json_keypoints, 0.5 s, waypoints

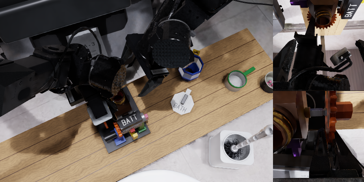R 197 -25 281, 17 2 -99, 11 -99 0, 6. L 208 76 388, 10 -50 -86, 99 11 6, 87. Camera 427 4 912, -33 12 -94, 34 94 0
{"right": {"points": [177.1, -27.1, 399.0, 195.7, -11.9, 280.7, 198.5, -37.2, 280.7]}, "left": {"points": [195.5, 135.6, 491.6, 261.0, 81.9, 391.2, 155.0, 70.0, 385.3]}}

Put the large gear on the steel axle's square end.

{"right": {"points": [175.5, -17.8, 398.9, 194.9, -5.7, 280.7, 197.2, -25.6, 280.7]}, "left": {"points": [196.6, 135.6, 492.3, 260.8, 82.1, 391.1, 155.7, 69.6, 386.5]}}
